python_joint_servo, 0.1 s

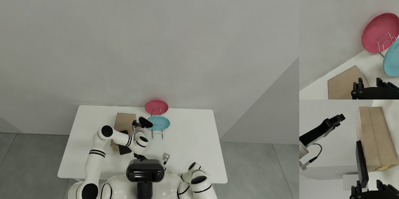R joints 30 117 -24 45 -100 -76 76, 268 59 115, 52 85 0, 0 -1 -100, 41. L joints -94 -99 -12 -85 -41 76 97, 475 47 192, 73 9 -68, -34 -82 -47, 37. Camera -83 -3 1300, 57 -3 -82, -2 -100 2
right.servo_j([0.515, 2.042, -0.425, 0.784, -1.743, -1.322, 1.319])
right.gripper.move(0.041)
left.servo_j([-1.644, -1.730, -0.213, -1.478, -0.717, 1.323, 1.695])
left.gripper.move(0.037)

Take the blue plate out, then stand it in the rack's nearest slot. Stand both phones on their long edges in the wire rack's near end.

right.gripper.move(0.040)
left.servo_j([-1.715, -1.776, -0.137, -1.449, -0.635, 1.238, 1.843])
left.gripper.move(0.036)
